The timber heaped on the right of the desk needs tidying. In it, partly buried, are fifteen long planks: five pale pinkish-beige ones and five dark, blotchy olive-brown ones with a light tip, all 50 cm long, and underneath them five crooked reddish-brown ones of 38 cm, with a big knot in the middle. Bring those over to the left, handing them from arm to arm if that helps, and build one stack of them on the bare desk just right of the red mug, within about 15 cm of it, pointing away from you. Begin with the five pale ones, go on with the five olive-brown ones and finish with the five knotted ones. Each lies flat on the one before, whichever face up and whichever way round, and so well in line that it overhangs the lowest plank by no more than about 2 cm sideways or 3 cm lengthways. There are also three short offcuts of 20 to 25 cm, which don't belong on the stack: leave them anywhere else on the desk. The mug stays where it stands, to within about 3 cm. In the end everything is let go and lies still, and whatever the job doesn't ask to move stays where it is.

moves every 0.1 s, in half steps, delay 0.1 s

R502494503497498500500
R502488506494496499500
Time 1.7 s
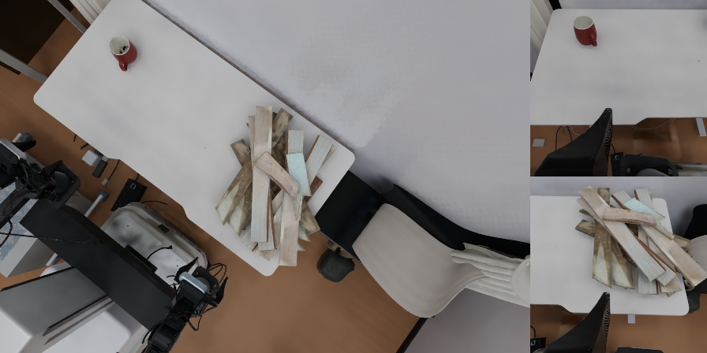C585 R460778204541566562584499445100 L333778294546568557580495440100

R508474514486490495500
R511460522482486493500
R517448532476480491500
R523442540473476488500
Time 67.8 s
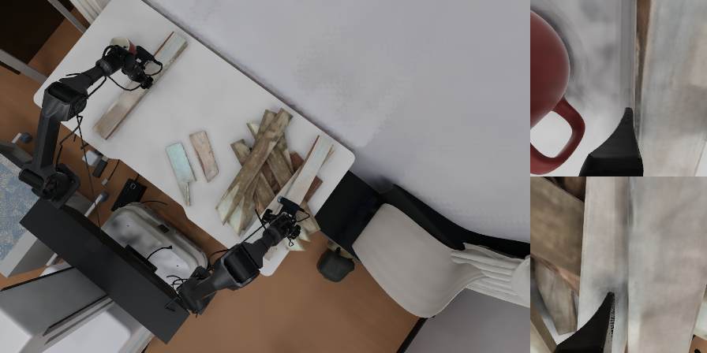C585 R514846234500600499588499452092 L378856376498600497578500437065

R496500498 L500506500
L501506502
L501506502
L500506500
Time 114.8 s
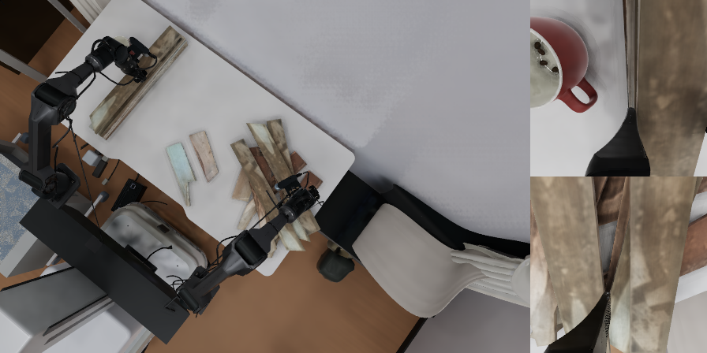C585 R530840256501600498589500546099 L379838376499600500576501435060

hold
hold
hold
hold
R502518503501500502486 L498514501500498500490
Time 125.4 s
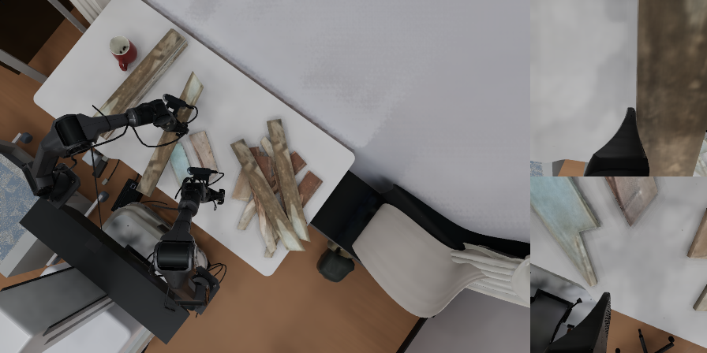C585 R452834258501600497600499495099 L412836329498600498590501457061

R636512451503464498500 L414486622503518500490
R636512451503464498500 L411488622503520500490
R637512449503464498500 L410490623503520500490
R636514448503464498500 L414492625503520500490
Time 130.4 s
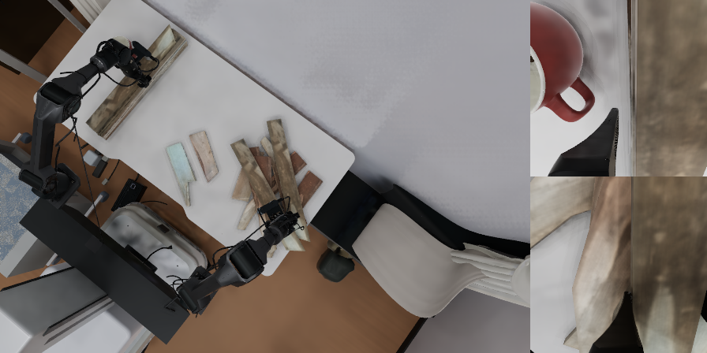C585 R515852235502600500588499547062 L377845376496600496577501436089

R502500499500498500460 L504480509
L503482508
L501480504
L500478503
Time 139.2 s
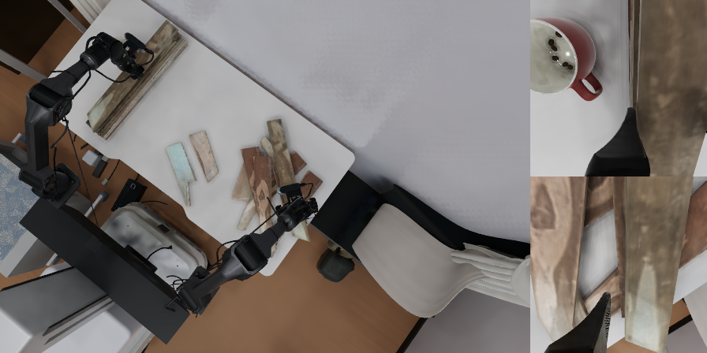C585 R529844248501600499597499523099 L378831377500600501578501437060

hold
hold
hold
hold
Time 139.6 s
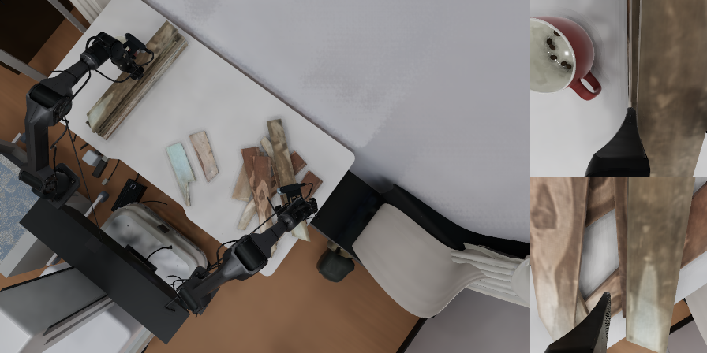C585 R528844248500600499597500523099 L378831377500600500578500437060

hold
R500516500500500500489 L500514500
R500530503500500500489 L498526501500498503490
R500528503500500500494 L500526503
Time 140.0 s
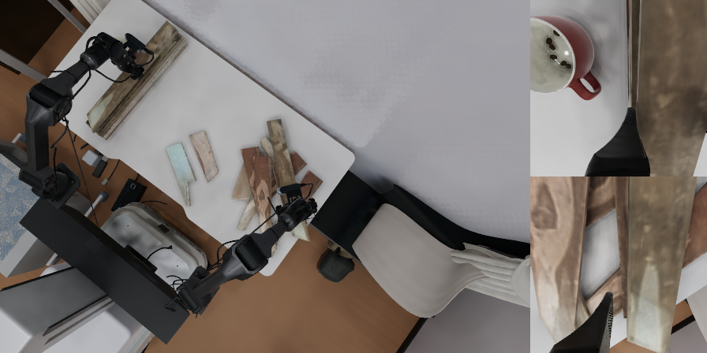C585 R528846248499600498597501522089 L378832376499600499578500437060

R504530505 L500526503
R506526508 L501518504
R506526508 L502514506
R506522508 L502512509
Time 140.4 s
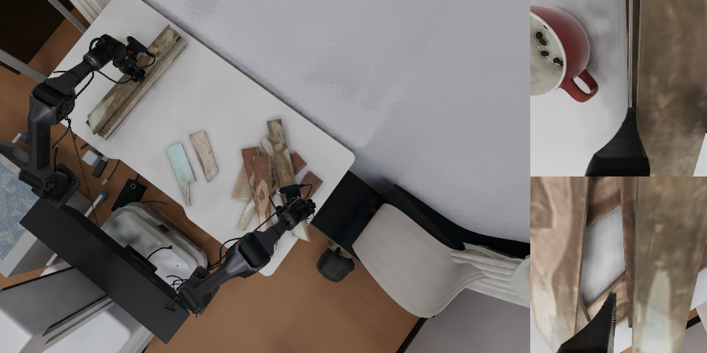C585 R527851247498600497597503522089 L378836376498600497578500437060

R506520508 L502514506
R506516508 L501514504
R506516508 L501512504
R506516508 L500510503
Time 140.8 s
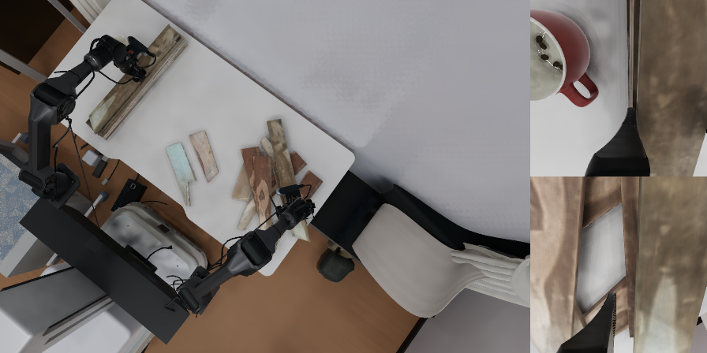C585 R527854247498600497598503522089 L378837376499600499578500437060

R504512509 L498510501
R504508509 L498508501
R504502509 L498508501
R504500509 L498508501
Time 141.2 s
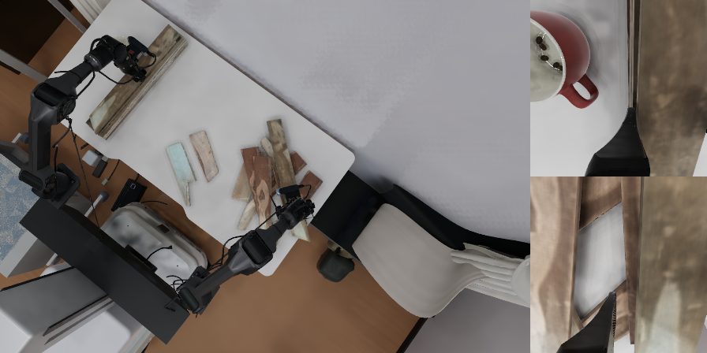C585 R527855247498600497598503522089 L378837377499600499578500437060

R504500509 L498506501
R504500509 L498506501
R503500508 L500506500
R502500503 L500506500
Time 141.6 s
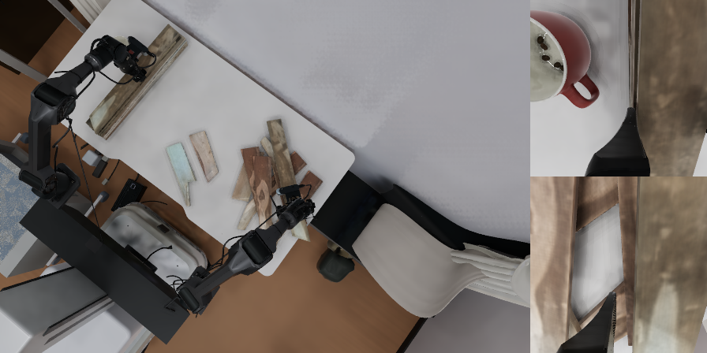C585 R528855248499600498598501522089 L378837377498600499578501438060

L500506500
L500504500
L500504500
L499504498
L500504500
R498500501500500500460 L500504500500500500530
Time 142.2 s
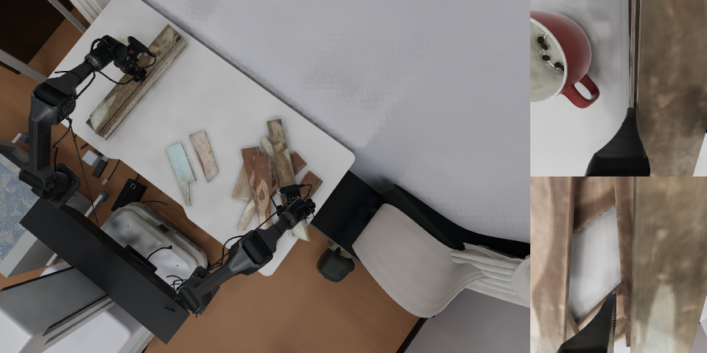C585 R528855248500600499598501522089 L378837377498600499578501438060

R498500501500500500460 L499504498500500500530
R500500500500500500460 L499504498500500500525
R499500498500502500460 L498494497500500500506
R499500498500502500460 L500488500
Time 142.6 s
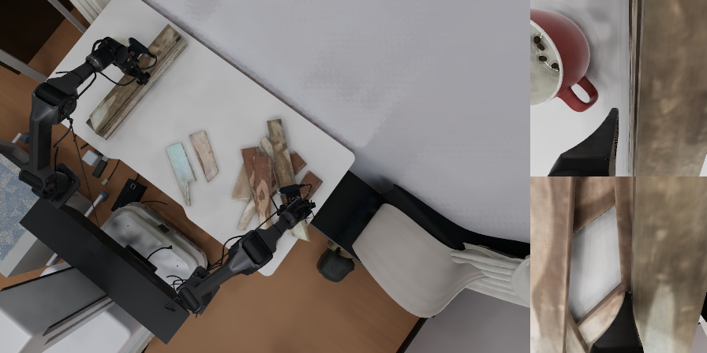C585 R528855248500600499598501522062 L378840377498600499578501438089

R499500498500500500460 L500488500
L501488502
L501482502
L500476500
R499498498 L505460494
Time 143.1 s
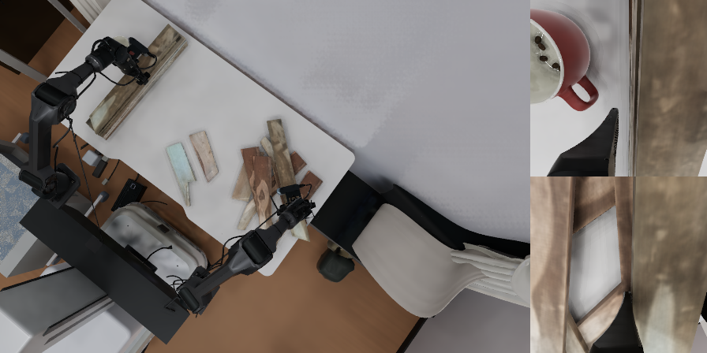C585 R528855248500600499598501522062 L378838377499600500578501438089

L509450486
R499482498 L522450463498496501500
R499466498 L535456444496494501500
R484446502498502501490 L549474426496492501500
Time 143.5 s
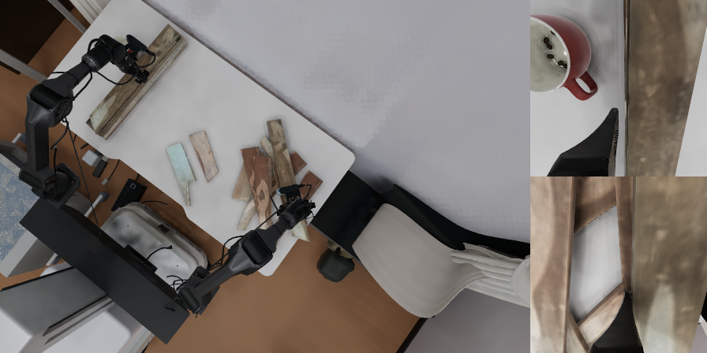C585 R528855248500600499598501522062 L381830374499600501580501439089

R474428509500504500490 L556490415496492501500
R439432518500510500490 L559498413497490500500
R411446525500514500490 L561500414500488500500
R380466530500518500490 L563500418502488499500
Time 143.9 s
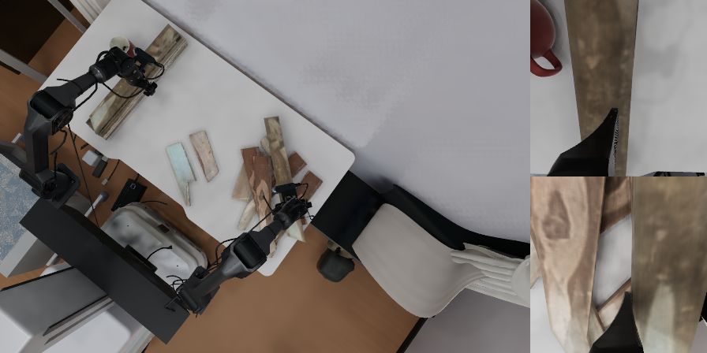C585 R519846249498600498598502518062 L390829359498600498582501443089

R368476534502520499490 L564498419500488497500
R364480539505522496490 L563500420500488497500
R366480541505522496490 L563500420500488497500
R365482544505524496490 L563500420502488499500
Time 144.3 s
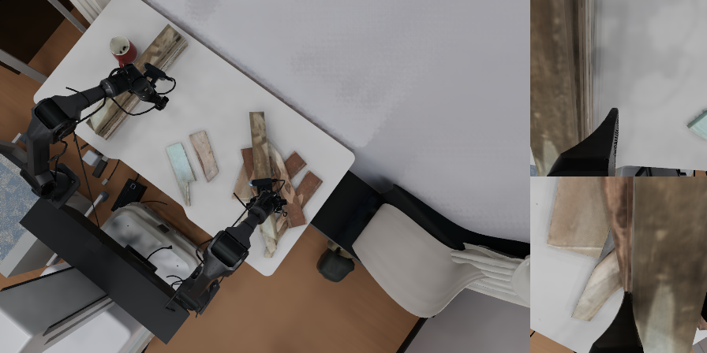C585 R494844253497600496600503507062 L400829346498600498586501449089

R365482544505524496490 L563502418502488499500
R364482542505524496490 L563502418500488497500
R362482543505524496490 L562502419500488497500
R362482543505524496490 L562500419500488497500
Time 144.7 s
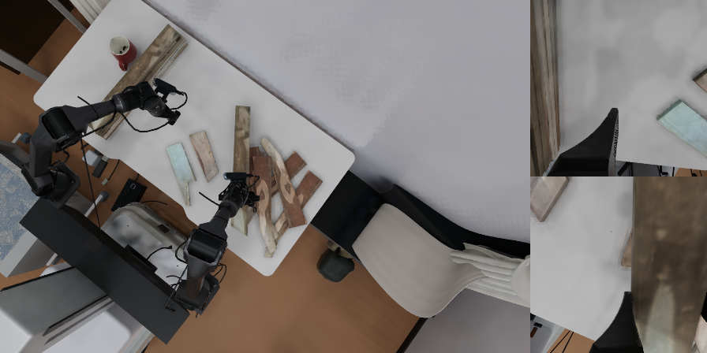C585 R470842259498600495600502495062 L410830332498600499589501454089

R361482545505524496490 L562502419499488498500
R361480545506524498490 L563502418499490498500
R360480543506524498490 L562506416500490500500
R359478546506524498490 L559510416498488501500
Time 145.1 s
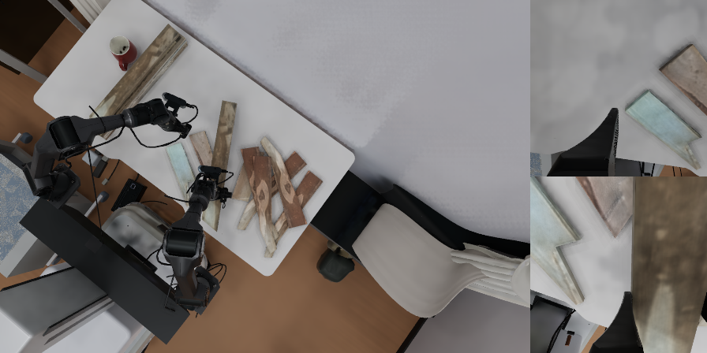C585 R446841264499600496598500482062 L421829319501600500591499459089

R359478549504524499490 L557510412497488502500
R377482543503520500490 L548516424497488502500
R395486534502518499490 L541520434498490504500
R431488524502512499490 L526530455498494504500
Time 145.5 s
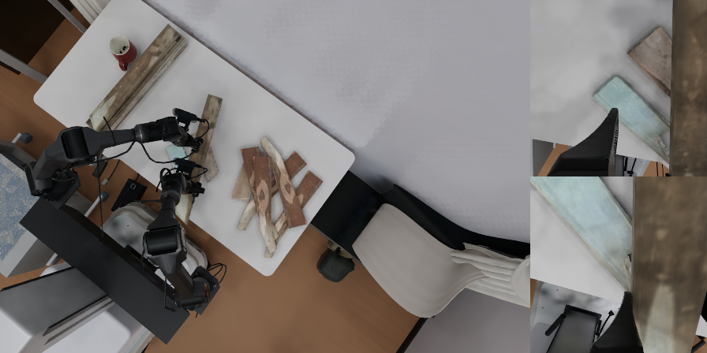C585 R424840270499600498596500472062 L430830307501600500593499465089

R459490518502510499490 L516538471
R484490515 L506542485
R495492514 L504544492
R501492512 L504536495
